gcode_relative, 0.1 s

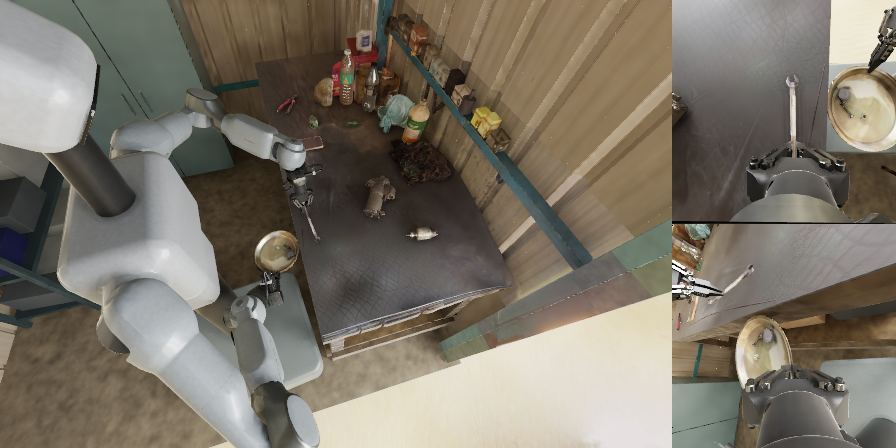R 228 26 -36, 34 64 -69, 3 -74 -67, 5. L 402 191 36, 6 -25 -97, -100 0 -6, 8. Camera 274 -469 995, 19 51 -84, 94 -35 0

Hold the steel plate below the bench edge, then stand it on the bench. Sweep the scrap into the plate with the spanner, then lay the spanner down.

T1 G91 G1 X0.0 Y0.0 Z0.0 A0.0 B0.0 C0.0 S0.0
T2 G91 G1 X0.1 Y-0.5 Z-0.4 A0.0 B0.0 C0.0 S0.0
